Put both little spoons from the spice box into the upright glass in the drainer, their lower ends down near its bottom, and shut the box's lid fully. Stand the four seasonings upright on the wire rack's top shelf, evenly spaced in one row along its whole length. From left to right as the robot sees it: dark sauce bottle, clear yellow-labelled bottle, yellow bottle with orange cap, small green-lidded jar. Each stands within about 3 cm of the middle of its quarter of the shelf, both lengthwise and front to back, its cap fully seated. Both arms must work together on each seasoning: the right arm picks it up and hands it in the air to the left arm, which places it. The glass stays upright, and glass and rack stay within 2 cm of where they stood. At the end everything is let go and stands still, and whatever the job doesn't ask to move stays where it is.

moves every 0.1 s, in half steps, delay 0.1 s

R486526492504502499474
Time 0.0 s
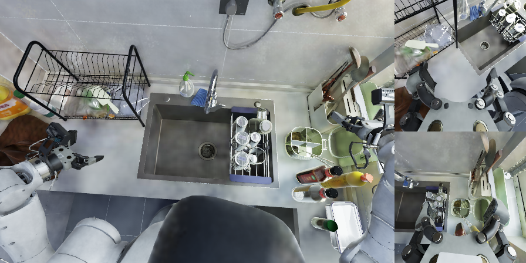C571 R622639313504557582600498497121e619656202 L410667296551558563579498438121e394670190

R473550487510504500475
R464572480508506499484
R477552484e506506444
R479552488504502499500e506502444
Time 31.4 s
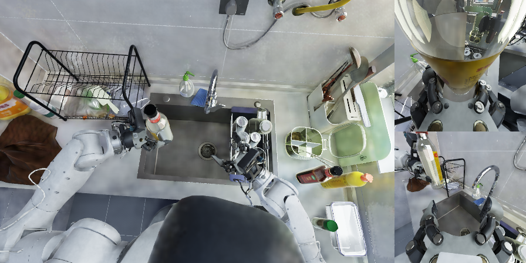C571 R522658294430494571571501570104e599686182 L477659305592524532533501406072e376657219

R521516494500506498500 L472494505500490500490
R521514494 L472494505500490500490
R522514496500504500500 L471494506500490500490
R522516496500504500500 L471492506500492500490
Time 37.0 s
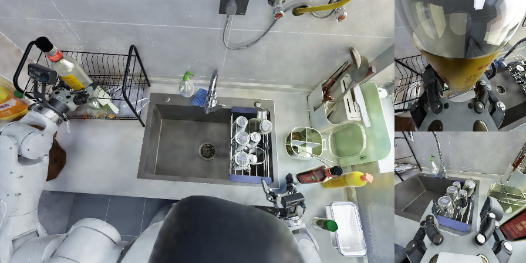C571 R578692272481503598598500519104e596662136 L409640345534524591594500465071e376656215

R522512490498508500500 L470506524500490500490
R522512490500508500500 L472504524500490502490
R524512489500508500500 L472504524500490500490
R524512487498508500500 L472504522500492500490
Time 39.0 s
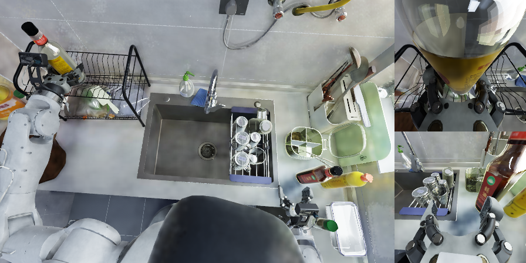C571 R599704263505508600600500495104e590661130 L387647364506524597600500494071e373650226

R526510495500508500500 L473512519500488500490
R524510496500506500500 L477512519500490502490
R524512496498508500500 L477512517500490502490
R526514497498510500500 L476516515498488500490
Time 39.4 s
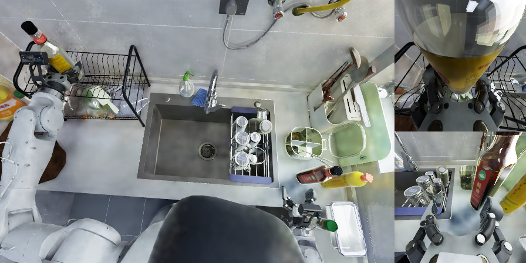C571 R604706262510509599600500490104e589662130 L384650368499524597600500501071e373648229

R526514499498510500500 L476516513500488500490
R524514499498508500500 L480512512500490502490
R522512498498508502500 L480512512500490502490
R520510498498508502500 L482510512500490502490
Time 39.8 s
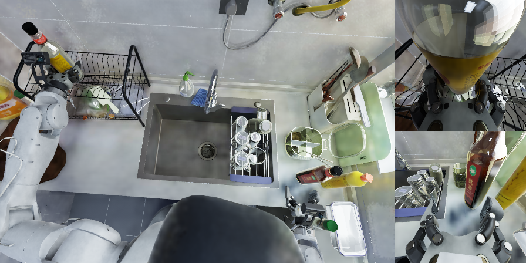C571 R609708261516510598599500484104e588663131 L380653370492524597600500508071e373647231

R518510499 L481510510500490500490
R516508499500504500500 L483508509500492500490
R512508500500504500500 L485506509500494502490
R511506502500506500500 L489506504
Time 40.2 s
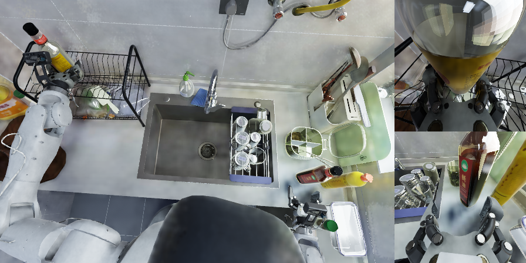C571 R612710261519511597598500481104e588664131 L379655372487524596599500514071e373646233

R511506502498506500500 L490508502
R511504502498506500500 L488510502
R509504504500506502500 L488510502
R507504505 L490508502500496500490
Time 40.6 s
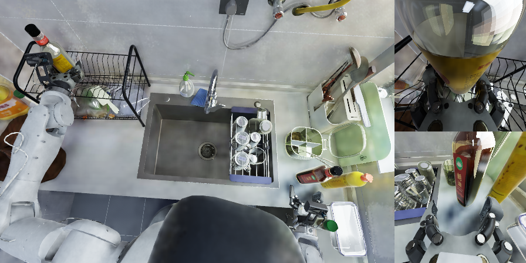C571 R614711261523512596597500477104e587665132 L378657372486524596599500514071e373646233

R509504502500504500500 L492506501
R509504502498506500500 L492508501
R507506503 L490508502
R505504503500504502500 L488508502
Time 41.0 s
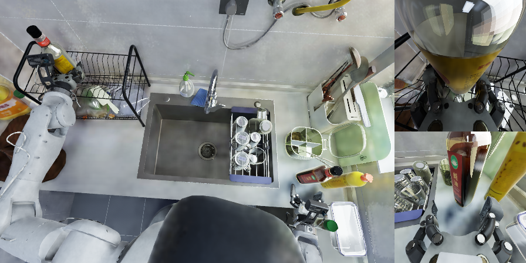C571 R616712262526513596596500473104e586667132 L378658373485524596599500515071e373647234

R509504502500506500500e488512502 L490508502
R509504502 L492506501
R509504502500504502500 L492508500500496502490
R509504502498506502500 L490510500
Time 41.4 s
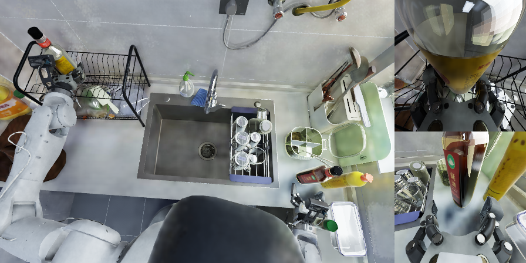C571 R618713262529513595596500471104e585669133 L378659373485524596599500516071e373647234

R507504503 L492510501
L494510499
L492510500
L492510500
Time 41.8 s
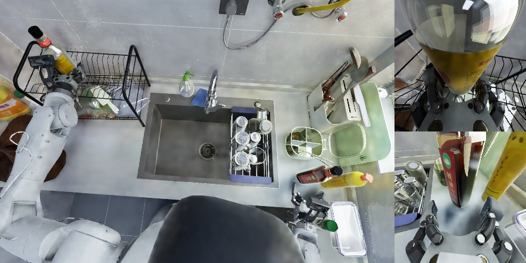C571 R619713263531514594595500469104e585669134 L378659373484523596599500516071e373647234

L492510500
L491510498
L491510498
L494508499
L496508499
L496508499
L498508498
R504500511 L498506498498500498517
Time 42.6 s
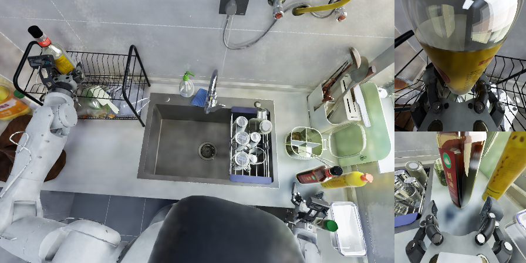C571 R619713263531514594595500468104e585670134 L377659373484522596599501517071e373647234

R508500523 L498506498498500498517
R511498528 L498506498498498500514
R509498529
R509498525 L504494501
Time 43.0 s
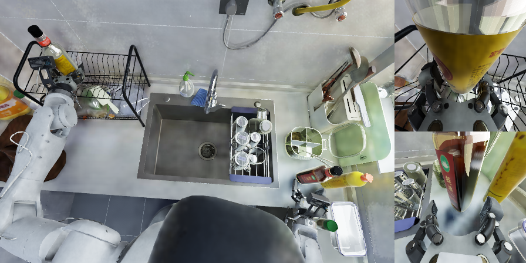C571 R620714267531514594595501468104e586672136 L376661373483525595598501518086e373647234

R509498527 L505490493
R511498528 L507488484
R512496530 L510492480
R511498528 L508494478
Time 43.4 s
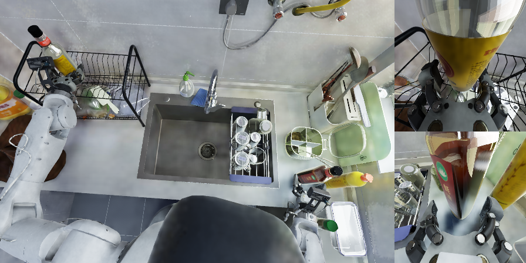C571 R622714272531514594595501468104e588675140 L376660371483524596598501518086e373648232

R509498525 L506494480
R507498517 L508492478
R504498509 L509490474
R503500507 L509490472
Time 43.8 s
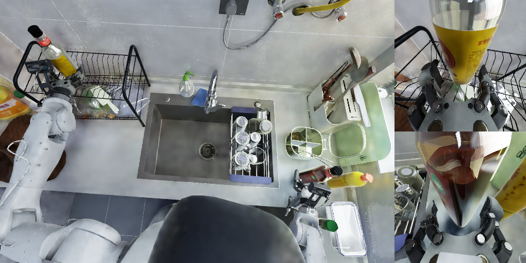C571 R623713276531514594595501468104e589677144 L377659367483524596598501518086e373649228

R503500506 L509490474
R503498506 L508492478
R503500504500500498460 L506494487
R502500502500500498460 L505498495
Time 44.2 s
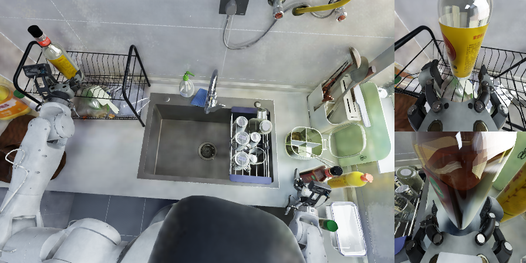C571 R623713277531514594595501468098e590677145 L378657362483524596598501518086e373651224

R502500500500500498460 L506498499
R500498500500500500460 L506498499
R500498500500500500460 L506498499
R500498500500500500460 L506498499
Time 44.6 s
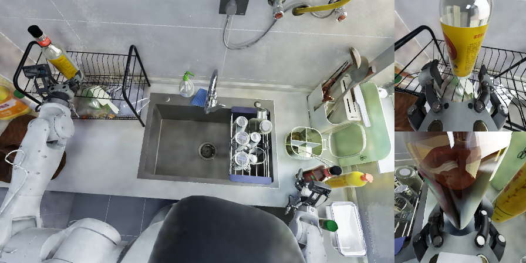C571 R624714277532514594595501468071e590677145 L378657362483524596598501518086e373651224

R500500500500500500460
R500492500
R500484500
R500478500
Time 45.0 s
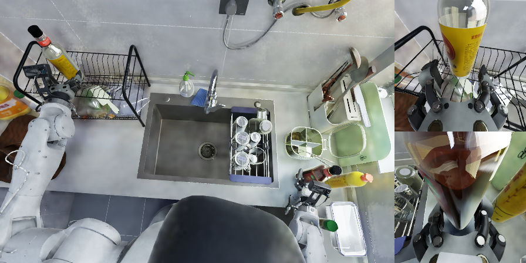C571 R623714277531515594595501468070e590677145 L378657362483524596598501518086e373651224

R502478502
R503474504
R503472506
R503470506
